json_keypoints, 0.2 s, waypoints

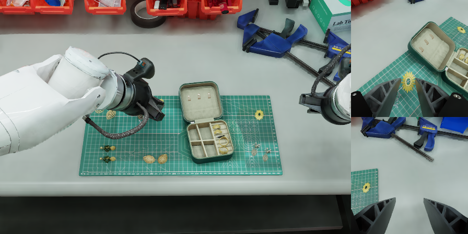R 516 -344 113, 50 -11 -86, -22 -98 0, 42. L 587 18 68, 41 -45 -79, -73 -69 1, 22. Camera 2 0 850, 57 -3 -82, -4 -100 0
{"right": {"points": [456.0, -331.5, 216.7, 522.5, -314.1, 113.6, 509.1, -374.5, 113.3]}, "left": {"points": [537.1, 72.9, 162.9, 571.7, 4.0, 68.6, 602.0, 32.5, 68.1]}}

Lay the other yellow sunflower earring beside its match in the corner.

{"right": {"points": [456.0, -331.4, 216.7, 522.6, -313.6, 113.6, 509.0, -374.7, 113.3]}, "left": {"points": [530.2, 40.3, 168.7, 570.0, -23.6, 73.4, 595.4, 3.8, 72.9]}}
